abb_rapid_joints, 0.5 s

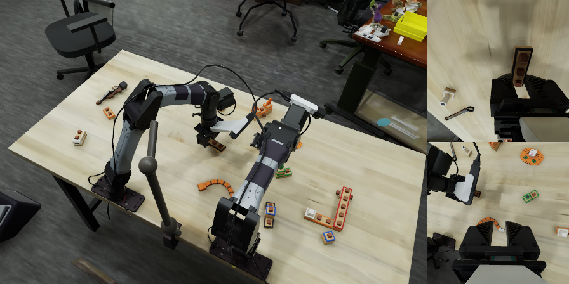R joints -3 68 77 -72 -21 -2, 269 -194 235, 45 34 -83, 16 -94 -30, 31. L joints -29 119 95 -64 1 72, 354 54 34, 1 -3 -100, -98 18 -2, 31. Camera -382 -345 1064, 56 29 -78, 47 -88 0
T_ROB_R: MoveAbsJ [-2.7,67.5,77.2,-72.0,-20.8,-2.4], vmax, fine, tool0;
T_ROB_R: g_MoveTo 31.3;
T_ROB_L: MoveAbsJ [-28.6,119.0,94.6,-63.9,1.0,72.4], vmax, fine, tool0;
T_ROB_L: g_MoveTo 30.7;

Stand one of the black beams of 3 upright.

T_ROB_R: MoveAbsJ [-2.7,67.6,77.2,-72.0,-20.7,-2.4], vmax, fine, tool0;
T_ROB_R: g_MoveTo 32.1;
T_ROB_L: MoveAbsJ [-28.6,119.4,93.5,-63.5,0.8,73.0], vmax, fine, tool0;
T_ROB_L: g_MoveTo 0.0;
